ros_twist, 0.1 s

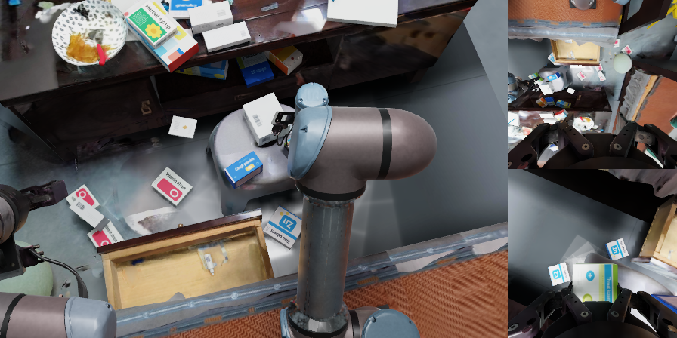R 542 -271 296, -5 -2 -100, -39 92 0, 79. L 378 308 887, 47 1 -88, 0 100 1, 88. Camera 67 2 1695, 31 -8 -95, -24 -97 0

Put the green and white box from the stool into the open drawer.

right_twist: {linear: {x: -0.098, y: 0.118, z: 0.130}, angular: {x: 0.00, y: 0.00, z: 0.00}}
right_gripper: {position: 0.079}
left_twist: {linear: {x: 0.000, y: 0.000, z: 0.000}, angular: {x: 0.00, y: 0.00, z: 0.00}}
left_gripper: {position: 0.088}
